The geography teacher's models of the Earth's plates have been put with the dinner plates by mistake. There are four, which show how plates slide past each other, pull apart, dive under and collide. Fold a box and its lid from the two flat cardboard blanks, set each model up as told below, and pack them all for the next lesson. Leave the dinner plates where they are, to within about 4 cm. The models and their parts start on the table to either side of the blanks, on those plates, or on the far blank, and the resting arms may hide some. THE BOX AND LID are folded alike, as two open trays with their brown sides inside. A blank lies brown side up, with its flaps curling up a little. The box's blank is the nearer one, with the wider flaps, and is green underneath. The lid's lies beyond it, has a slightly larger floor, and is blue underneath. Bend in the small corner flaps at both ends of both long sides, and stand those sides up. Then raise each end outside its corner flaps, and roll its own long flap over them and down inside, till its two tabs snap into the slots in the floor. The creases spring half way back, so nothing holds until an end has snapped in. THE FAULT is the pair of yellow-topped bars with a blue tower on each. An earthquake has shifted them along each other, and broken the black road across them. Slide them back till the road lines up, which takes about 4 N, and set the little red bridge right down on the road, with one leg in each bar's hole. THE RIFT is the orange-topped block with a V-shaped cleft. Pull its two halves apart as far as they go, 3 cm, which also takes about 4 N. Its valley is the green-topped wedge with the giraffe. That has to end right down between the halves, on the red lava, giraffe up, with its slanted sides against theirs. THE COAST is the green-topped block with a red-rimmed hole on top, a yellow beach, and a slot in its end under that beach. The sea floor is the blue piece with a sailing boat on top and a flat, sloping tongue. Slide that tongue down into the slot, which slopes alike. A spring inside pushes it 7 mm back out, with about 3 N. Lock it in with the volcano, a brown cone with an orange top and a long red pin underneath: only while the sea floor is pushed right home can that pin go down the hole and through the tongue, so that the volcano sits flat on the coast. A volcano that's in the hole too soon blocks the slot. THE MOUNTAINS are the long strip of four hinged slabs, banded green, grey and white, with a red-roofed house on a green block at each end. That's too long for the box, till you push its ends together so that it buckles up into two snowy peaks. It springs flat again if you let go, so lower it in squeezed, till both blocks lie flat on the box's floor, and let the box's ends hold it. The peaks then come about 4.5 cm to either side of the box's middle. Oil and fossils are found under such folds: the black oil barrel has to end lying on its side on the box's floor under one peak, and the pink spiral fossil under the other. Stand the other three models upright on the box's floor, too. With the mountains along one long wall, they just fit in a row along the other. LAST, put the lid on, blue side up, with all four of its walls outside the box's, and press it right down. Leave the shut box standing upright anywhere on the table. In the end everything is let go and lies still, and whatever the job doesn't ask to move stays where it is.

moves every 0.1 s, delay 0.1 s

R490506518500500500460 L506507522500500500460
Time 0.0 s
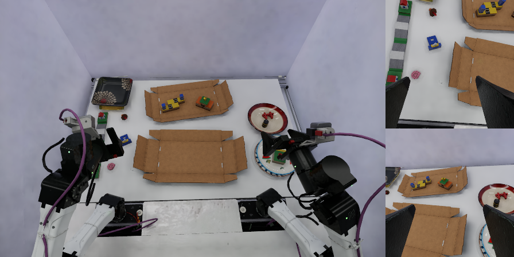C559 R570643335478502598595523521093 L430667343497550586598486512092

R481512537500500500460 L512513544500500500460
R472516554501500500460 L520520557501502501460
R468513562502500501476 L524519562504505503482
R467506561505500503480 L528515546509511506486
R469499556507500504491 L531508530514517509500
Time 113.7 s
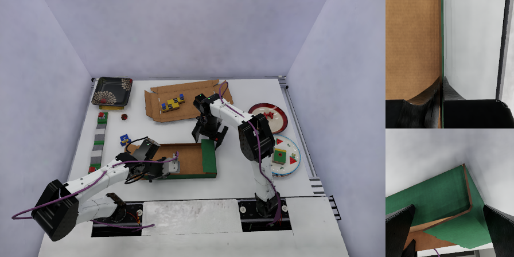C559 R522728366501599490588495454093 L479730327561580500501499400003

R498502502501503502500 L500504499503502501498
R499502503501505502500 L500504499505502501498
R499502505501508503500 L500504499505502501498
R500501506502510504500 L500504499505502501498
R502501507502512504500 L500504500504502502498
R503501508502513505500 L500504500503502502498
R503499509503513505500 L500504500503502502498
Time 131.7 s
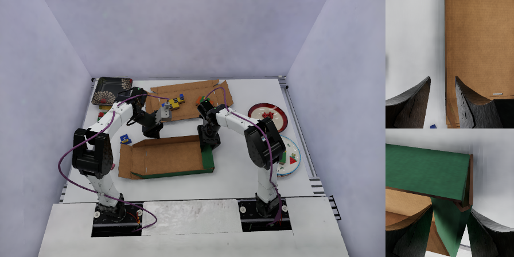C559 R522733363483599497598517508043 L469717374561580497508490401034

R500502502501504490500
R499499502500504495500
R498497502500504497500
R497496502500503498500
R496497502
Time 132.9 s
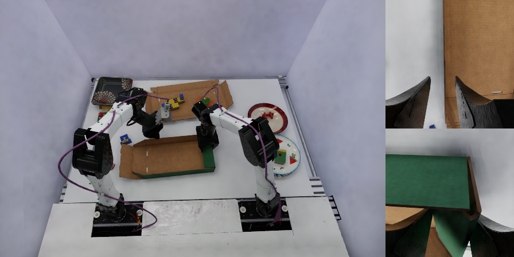C559 R522734363492600499600508506043 L469718374560580496508489401034

R496498500
R495498500
R495498500
R495498500
R495498500
R495498501
R496499501
R497499501
R498499500
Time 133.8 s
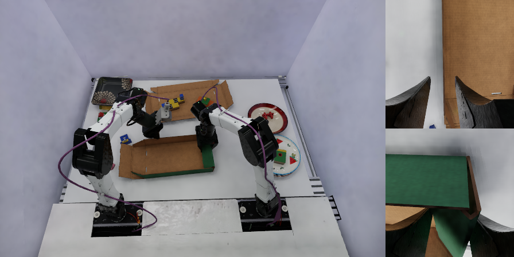C559 R522734363493600498600507505043 L469718374560580496508489401034

R498500500
R498500500
R498499500
R502499501500500500460
R505499501500500498460
R506499501500500498468
R508499502500499497493
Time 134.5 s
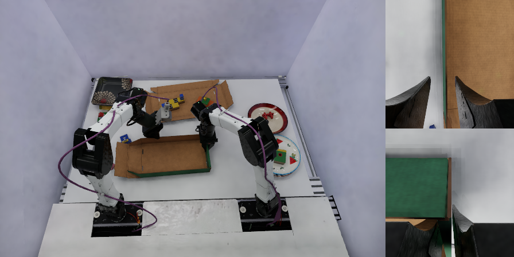C559 R523734363495600499600505505008 L469718374560580496508489401034

R509499502500499497493
R510499503500499497493
R508499503
R506498503
R505499503
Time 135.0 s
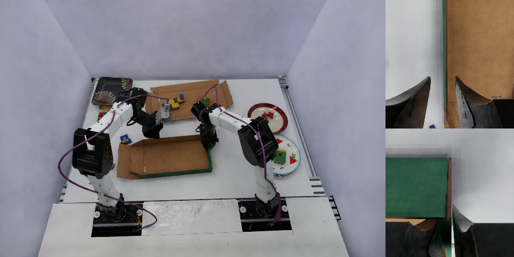C559 R524734363498600499600502505008 L469718374560580496508489401034

R504499503
R504499503
R504499503
R504499503
R504499503
R504500502
R503500501
R502500501
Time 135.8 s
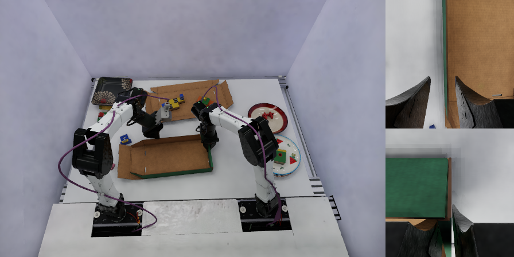C559 R525733363499600499600501506008 L469718374560580496508489401034

hold
hold
R508499498500501498493 L499489489494494504490
R515498495500502496493 L497479478489487508490
R523498493500503496493 L495478470484479513492
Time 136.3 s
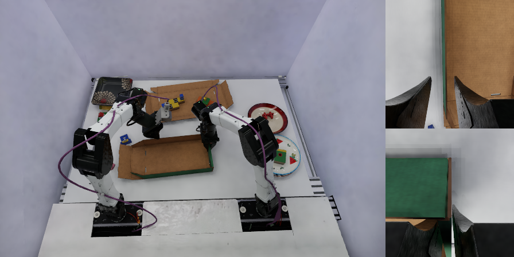C559 R525733363499600499600501506008 L469717372560580494512483402024

R529497491500504496493 L493478468483474518500
R534498489500504497493 L492484467483470521500
R533495490502504498493 L490492467483467522500
R531495492504503499493 L487497465484464523500
R529498491504503500493 L486500461486462524500
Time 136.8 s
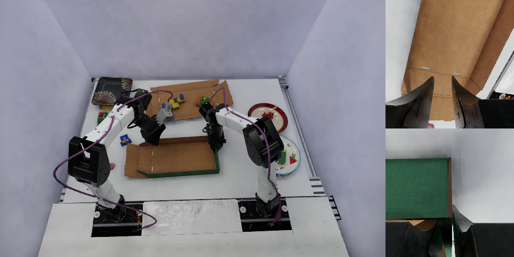C559 R535734361502600496600498501008 L469712359546588492545469416024

R528501492503503500493 L485501458488461524500
R527503493503503500493 L486501459491460524500
R519502495503501500493 L486500460495458523500
R512501496503500500493 L486500462497457522500
R507500497503500500493 L486499461500457521500
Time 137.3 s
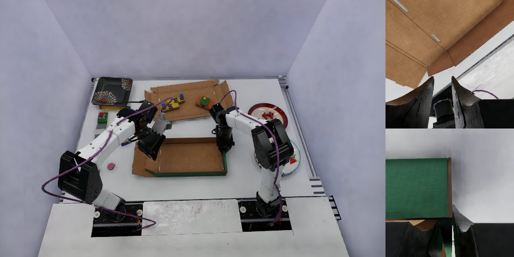C559 R543735359502600496600498497008 L466712342527596494581473448024

R505500497503499499493 L486498461503456520500
R505500496 L485496458505455520500
R505500496 L484495457507455519500
R505500496 L486496474507465515500
R506500496 L487500490505475512500
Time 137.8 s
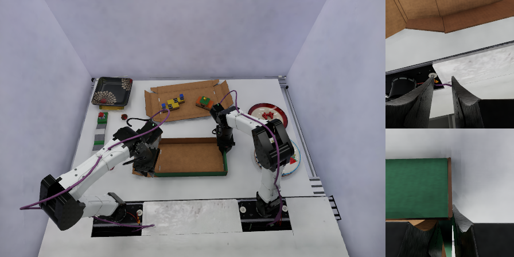C559 R543735359502600496600498497008 L463710323512599503599488487024

R506500497 L489503505504484510500
R505500497 L491505509504490508500
R504501499 L492505509503494508500
R504500498 L493505509503496507500
R505500498 L493504508503497507500
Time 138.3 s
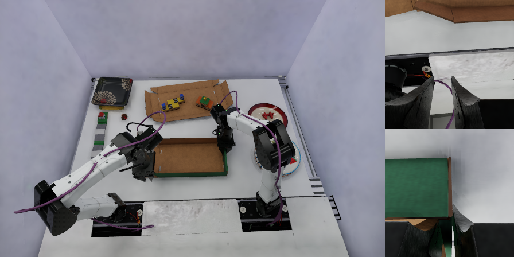C559 R543735358501600497600499497008 L462709323509599505600491499024

R505500498 L493504509503498507500
R505500498 L493504509503498507500
R504500498 L493504509504498507500
R504500498 L493504509504499506500
R504500498 L493504509504499506500
R505500498 L493504509503499506500
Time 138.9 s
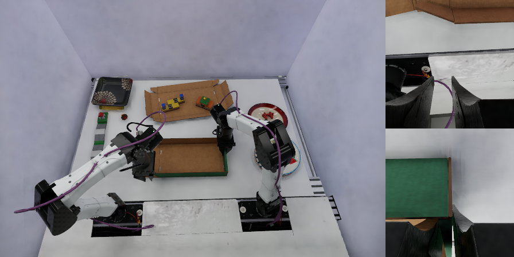C559 R543735358501600497600499497008 L462710323508600505600492500024

R505500498 L493504509503499506500
R504500499 L493504508503499506500
R503501500 L493504508503499506500
R503501500 L493504508503499506500
R504500500 L493504508503499506500
R504500499 L493504508503499506500
R504501499 L493504508503499506500
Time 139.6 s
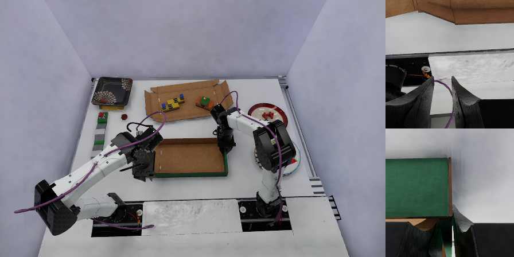C559 R544735358501600497600499497008 L462710323508600505600492500024

R503501499 L494503507503499506500
R504501499 L495503506502500505500
R504500499 L497501504502500503500
R504500499 L498500503
R503500499 L499500502
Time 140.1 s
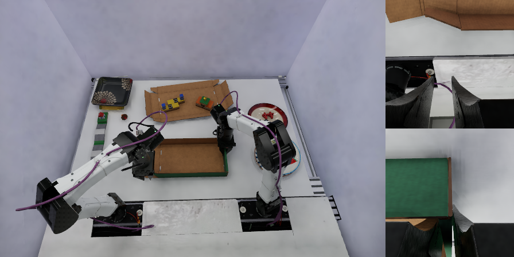C559 R544735358501600497600499497008 L460711324503600507600496501024

R503500499 L499500502
R504501499
R502501500501500500493 L497514504501500501476
R501502500 L495529506501501501476
R500502500500500500493 L496530507501501500486
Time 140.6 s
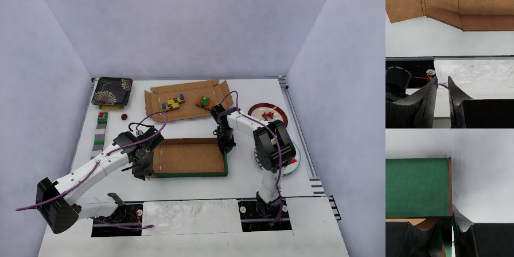C559 R544735358501600497600499497008 L459714323501600505600499501000

R500502499 L500532511503502498500
L506531513505502496500
R500502500 L508535514505502497500
L508535515504502497500
R500502500 L510523526505502496500
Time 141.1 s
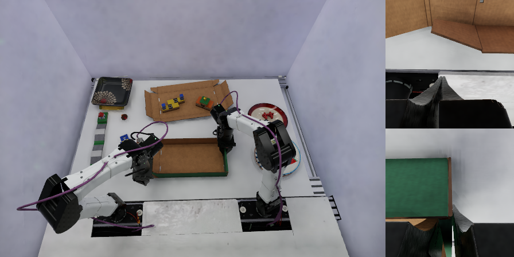C559 R544735358501600497600499497008 L456728323499600503600501501000

L510512535506502496500
L511503542506502496500
L513498544506502496500
L519493544506503495500
L522492542507503495500
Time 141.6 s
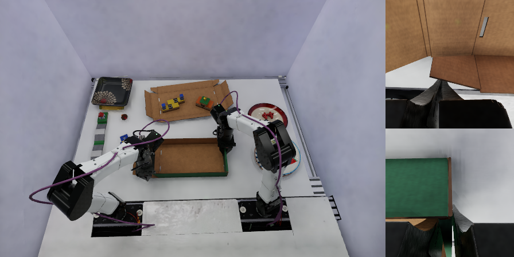C559 R544735358501600497600499497008 L457733333499600503600501503000

L525493537506503496500
L526494535506503496500
L516481534505502496500
L505469533506502496500
L501470525505501496500
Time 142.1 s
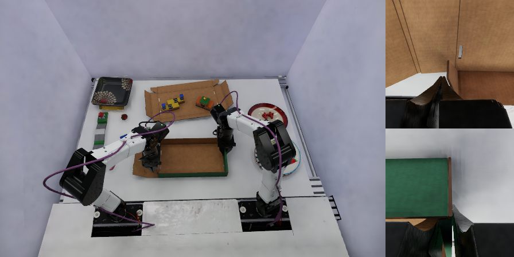C559 R544735358501600497600499497008 L462730343501600506600499501000

L494468523504502497500
L491468522502503499500
L493471534503503498500
L497479545505503498500
L500490546504503499500
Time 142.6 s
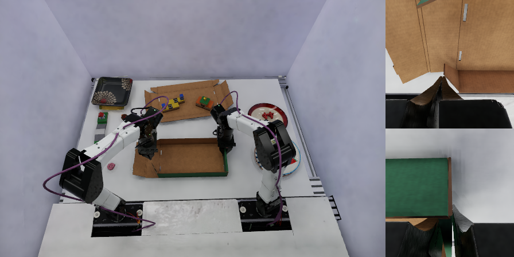C559 R544735358501600497600499497008 L459720354502599510600497503000

L501496546503504500500
L502494549505504499500
L501491552507503499500
L501491554508503499500
L501492555508503499500
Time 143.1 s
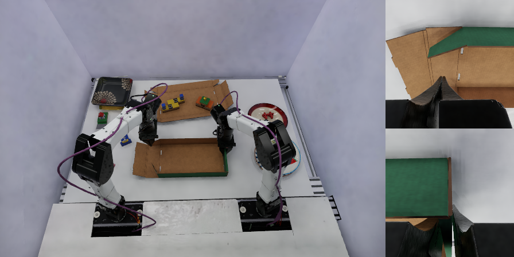C559 R544735358501600497600499497008 L458721369502599511600498502000

L501493553508503499500
L500506542505503499500
L501517532504502499500
L502526518502502499500
L505529511501502499500
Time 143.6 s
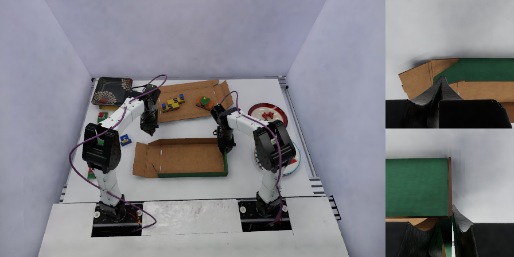C559 R544735358501600497600499497008 L458725382502599512600498501000

L506520496500502498500
L506512484498502498500
L510504478498502498500
L515497477500501497500
L524489479503501496500
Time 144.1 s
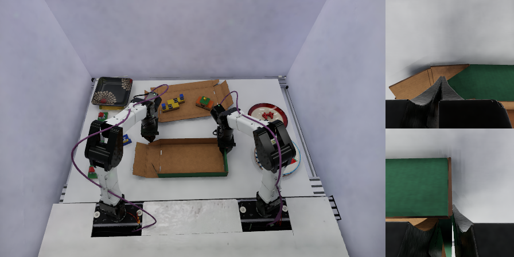C559 R544735358501600497600499497008 L456735374499600503600501501000

L529485481505501495500
L522474489506500495500
L511465495506499495500
L502459499505498495500
L498458500504499496500
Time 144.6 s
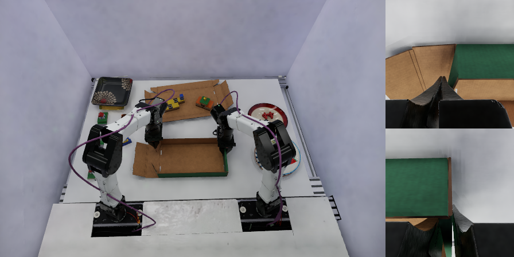C559 R544735358501600497600499497008 L461730368500600505600500499000

L499459502504499496500
L501467504504500496500
L501471503503500496500
L501473502503500496500
L501473503504501496500
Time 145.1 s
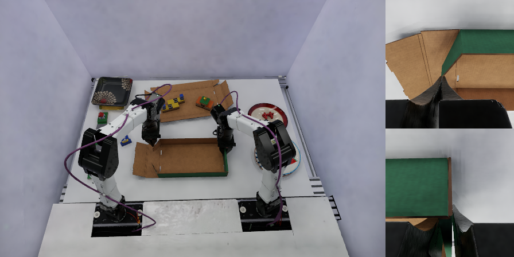C559 R544735358501600497600499497008 L460723367500600504600500500000

L502472504505501496500
L502472504505501496500
L502472505505501496500
L501473505505501496500
L502476505505501496500
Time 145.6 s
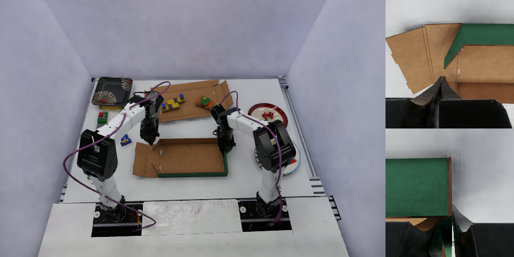C559 R544735358501600497600499497008 L459719367499600504600501501000

L503478505505501496500
L504480505506502496500
L504481506506502496500
L504482506506502495500
L504482506506501496500
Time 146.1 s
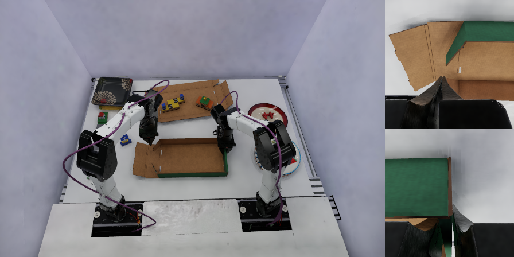C559 R544735358501600497600499497008 L459718367499600504600501501000

L504483506505501496500
L504483506505501496500
L505483506505501496500
L505483506506501496500
L505483507506501496500
L505483507506501496500
L505483507506501496500
L505483507506501496500
L505483507506501496500
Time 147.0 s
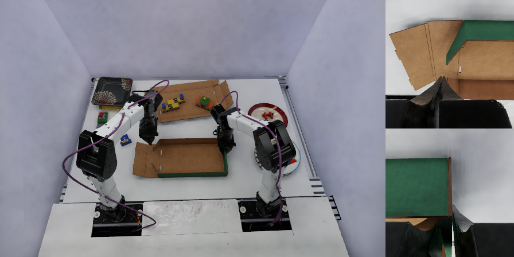C559 R544735358501600497600499497008 L458718367499600504600501501000

L504485506505501496500
L503489504504501497500
L502496501
hold
L500502500
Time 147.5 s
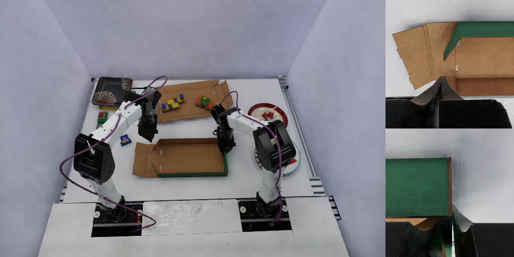C559 R544735358501600497600499497008 L459713368503600509600497500000

L500502500
L500502500
L500502500
L500502500
L500502500
L500502500
L486502495499500497540
L472503490499500494540
L463503486499500492539
L459502484500501490509
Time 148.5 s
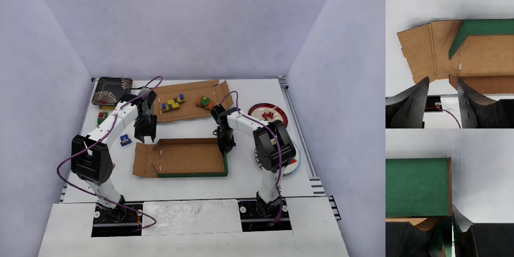C559 R544735358501600497600499497008 L452713366506600507600494503041

L463502486502503489505
L467504487502505489500
L466507487501505489500
L466508487501506489500
L473509489501506490500
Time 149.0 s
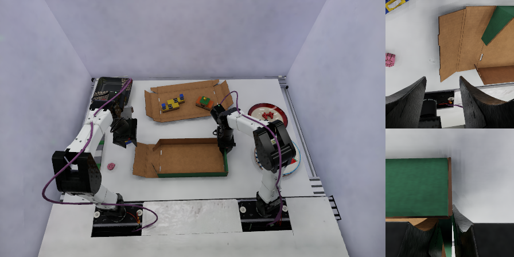C559 R544735358501600497600499497008 L435712360518598508598482505046

L484518492501506493500
L495527495501506496500
L503536497501506498500
L504539500501504499500
L503529504502502500500
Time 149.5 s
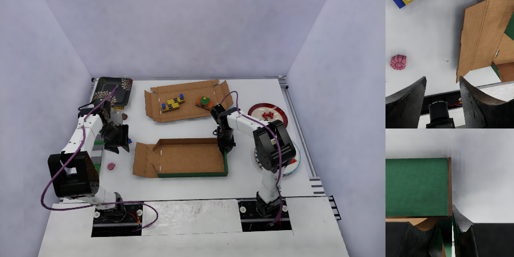C559 R544735358501600497600499497008 L429720356522597507598478502046

L503528507
L503527506
L503531503500501501500
L503528501
L503526501
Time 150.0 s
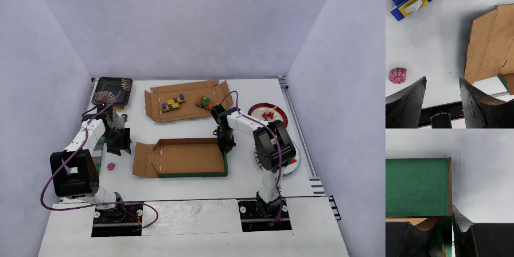C559 R544735358501600497600499497008 L429727358522597510598478501046

L503523501
L503523500
L503520499
L503520498
L503521497498501502500
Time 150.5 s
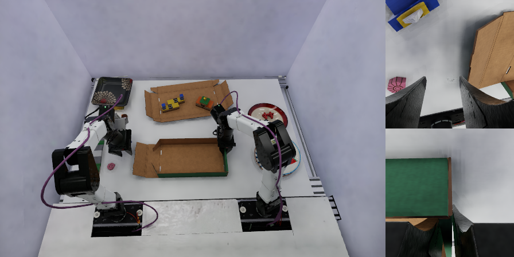C559 R544735358501600497600499497008 L429730359521597511598478501046

L503522497497501502500
L503519496497501502500
L502516497497500501500
L502514497
L502513496497500501500
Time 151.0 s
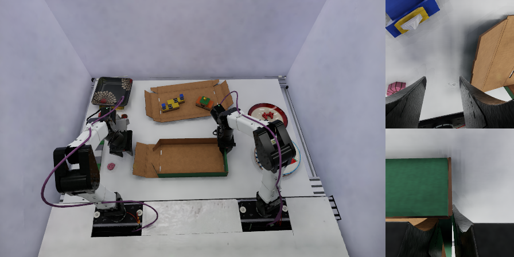C559 R544735358501600497600499497008 L429732359521597511598479500046

L502513495497500501500
L502513495497500501500
L502513495496500501500
L503513495497500501500
L503512495497500501500
L503512495497500501500
L503512495496500500500
L503512495497500500500
L503512495497500500500
L503512495497500500500
L503512495496500500500
L503512495496500500500
L502511495497500500500
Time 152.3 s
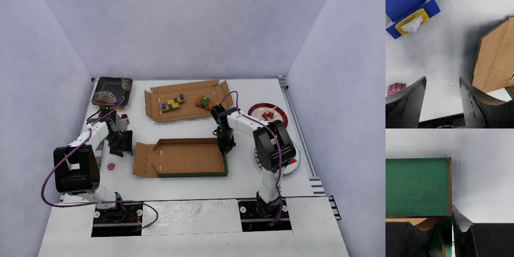C559 R544735358501600497600499497008 L429733359520597511598480500046

L502509496
L502508497
L502507497
L502507498
L502506497
L502506497
L502507497
L502507497
L502509497
L502512497
L502513497
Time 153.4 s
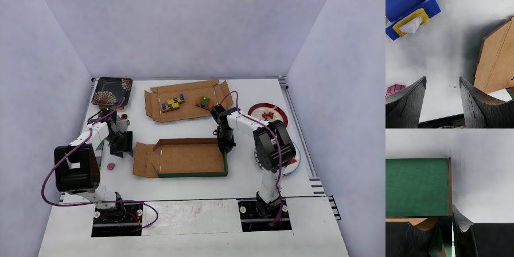C559 R544735358501600497600499497008 L429734359520597510598480500046

L502512497
L502510498
L502509497
L502508497
L502508497
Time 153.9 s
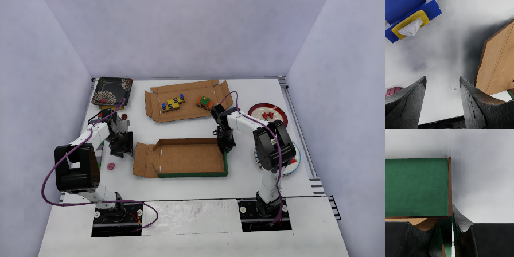C559 R544735358501600497600499497008 L429735359520597511598480500046

L502508497
L502508497
L502508496
L502508496
L502507497
L502506498
L502505498
L502505498
L502505498
L502505498
L502505498
L502504498
L501503498
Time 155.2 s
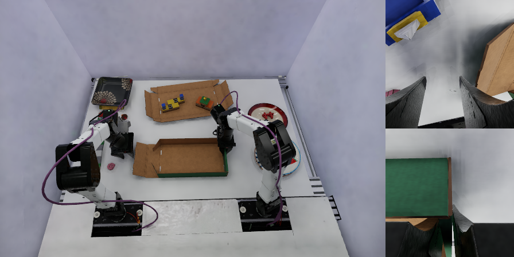C559 R544735358501600497600499497008 L430737358521597509598479500046

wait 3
L506496500500500496500
L513491500500500492500
L519485500500500484500
L524480499500500477500
L527474500500500472500
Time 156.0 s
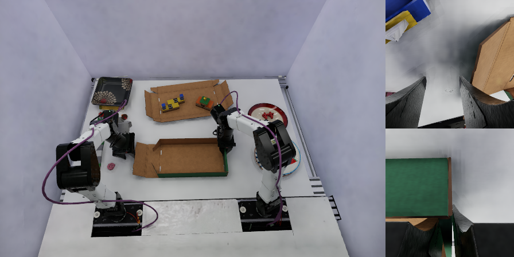C559 R544735358501600497600499497008 L433737358526596509597474500046

L529470502501500469500
L531467503501501468500
L534467503502502468500
L534469503502502472500
L532471503502502475500
